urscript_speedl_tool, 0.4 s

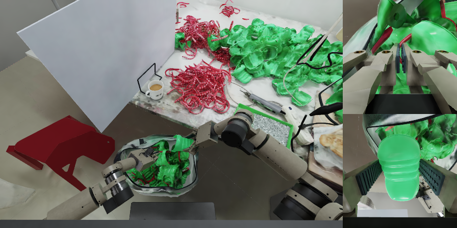R 63 701 286, -50 86 8, -21 -3 -98, 58. L -79 801 275, 41 79 46, 75 0 -66, 3. Base. Head 0 58. Camera 672, -1 84 54, 100 1 0

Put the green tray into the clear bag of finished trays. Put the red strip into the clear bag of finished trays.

speedl(in_tool([0.001, 0.001, 0.001, 0.00, 0.00, 0.00]), a=5) # right
rq_move(197) # right
speedl(in_tool([0.002, -0.003, -0.001, 0.02, 0.00, -0.01]), a=5) # left
rq_move(182) # left
set_base([0.000, 0.000, 0.000])
set_head([0.00, 0.00])
